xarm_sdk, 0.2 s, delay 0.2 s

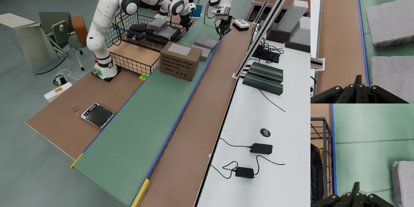R 431 162 232, 21 37 -91, 98 -7 20, 0. L 736 141 236, 10 -44 -89, -99 7 -14, 0. Camera 879 -1129 872, -32 51 -80, 85 52 -1
right.set_servo_cartesian([430.6, 162.3, 232.4, 167.6, -22.0, 90.4])
right.set_gripper_position(0)
left.set_servo_cartesian([736.2, 140.9, 235.7, -171.1, -25.3, -97.8])
left.set_gripper_position(4)

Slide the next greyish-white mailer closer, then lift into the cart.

right.set_servo_cartesian([432.1, 162.5, 231.7, 167.1, -21.3, 89.8])
left.set_servo_cartesian([739.0, 138.4, 235.9, -171.0, -25.3, -98.5])
left.set_gripper_position(0)
